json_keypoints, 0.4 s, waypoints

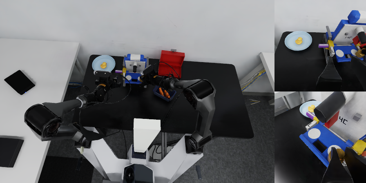R 393 -8 160, 58 57 -59, 70 -72 -1, 18. L 323 168 237, 83 -20 -53, -16 -98 12, 42. Camera -150 14 988, 46 1 -89, 5 -100 2
{"right": {"points": [323.8, -76.6, 230.4, 379.5, 5.6, 160.3, 406.2, -22.0, 159.8]}, "left": {"points": [223.8, 191.7, 300.7, 318.2, 137.9, 241.2, 327.8, 198.3, 233.6]}}

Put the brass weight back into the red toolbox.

{"right": {"points": [311.2, -90.0, 242.6, 372.5, -11.5, 174.4, 391.1, -31.0, 173.9]}, "left": {"points": [223.9, 191.9, 300.6, 318.2, 137.4, 241.2, 327.9, 199.0, 233.5]}}
